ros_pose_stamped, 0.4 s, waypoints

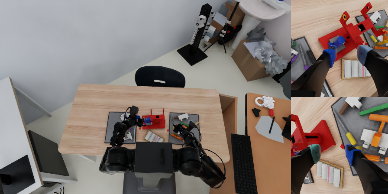R 260 -177 120, 66 25 -71, -35 -73 -58, 38. L 303 72 178, 53 -57 -63, -47 -81 34, 35. Camera -111 17 1246, 47 2 -88, 2 -100 -2
right_pose: {position: {x: 0.2598, y: -0.1772, z: 0.1198}, orientation: {x: -0.882, y: 0.279, z: -0.299, w: 0.236}}
right_gripper: {position: 0.0383}
left_pose: {position: {x: 0.3028, y: 0.0724, z: 0.1781}, orientation: {x: 0.887, y: -0.163, z: 0.348, w: 0.258}}
left_gripper: {position: 0.0346}

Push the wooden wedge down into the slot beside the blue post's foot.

right_pose: {position: {x: 0.2783, y: -0.2129, z: 0.1173}, orientation: {x: -0.892, y: 0.333, z: -0.255, w: 0.167}}
right_gripper: {position: 0.0377}
left_pose: {position: {x: 0.3023, y: 0.0251, z: 0.2358}, orientation: {x: 0.898, y: -0.104, z: 0.305, w: 0.300}}
left_gripper: {position: 0.0351}
